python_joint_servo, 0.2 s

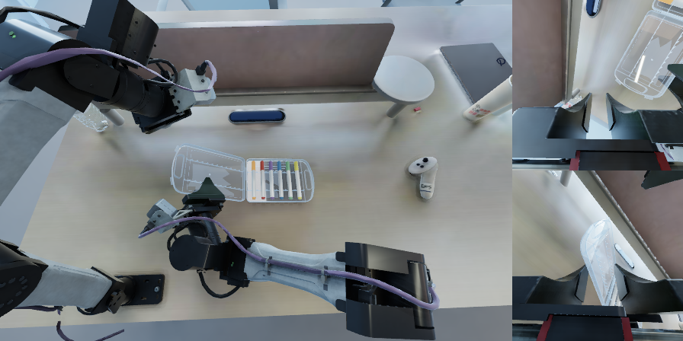R joints 80 129 83 31 55 -28, 243 148 112, 91 39 -15, 39 -66 64, 53. L joints -27 104 113 -72 -2 48, 373 205 237, 41 -17 -90, -89 -29 -35, 29. Camera 89 11 625, 36 -2 -93, -4 -100 0
right.servo_j([1.392, 2.252, 1.448, 0.534, 0.967, -0.487])
right.gripper.move(0.053)
left.servo_j([-0.475, 1.814, 1.965, -1.263, -0.042, 0.838])
left.gripper.move(0.029)

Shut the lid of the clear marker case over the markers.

right.servo_j([1.379, 2.105, 1.314, 0.544, 1.005, -0.233])
right.gripper.move(0.050)
left.servo_j([-0.490, 1.742, 1.930, -1.122, -0.096, 0.600])
left.gripper.move(0.053)
